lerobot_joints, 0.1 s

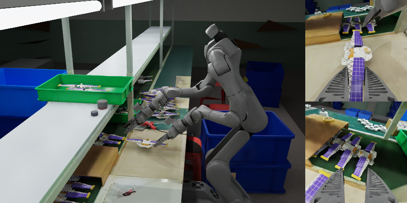R joints -54 -19 -22 -107 19 -47 -14, 578 -115 96, 74 14 -66, 28 -96 10, 69. L joints 80 9 44 -112 -10 31 46, 344 -4 58, 74 0 -67, -10 -99 -11, 48. Camera 104 1778 1013, 14 -93 -34, -99 -15 0
{"right_j1.pos": -54.1, "right_j2.pos": -18.7, "right_j3.pos": -21.6, "right_j4.pos": -106.8, "right_j5.pos": 19.2, "right_j6.pos": -47.0, "right_j7.pos": -13.8, "right_grip.pos": 57, "left_j1.pos": 79.7, "left_j2.pos": 8.8, "left_j3.pos": 43.6, "left_j4.pos": -112.2, "left_j5.pos": -9.6, "left_j6.pos": 31.2, "left_j7.pos": 45.8, "left_grip.pos": 40}

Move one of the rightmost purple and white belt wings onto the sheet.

{"right_j1.pos": -51.2, "right_j2.pos": -9.2, "right_j3.pos": -19.7, "right_j4.pos": -98.6, "right_j5.pos": 18.5, "right_j6.pos": -45.1, "right_j7.pos": -20.1, "right_grip.pos": 58, "left_j1.pos": 81.0, "left_j2.pos": 1.4, "left_j3.pos": 43.9, "left_j4.pos": -108.3, "left_j5.pos": -5.8, "left_j6.pos": 30.4, "left_j7.pos": 50.2, "left_grip.pos": 4}
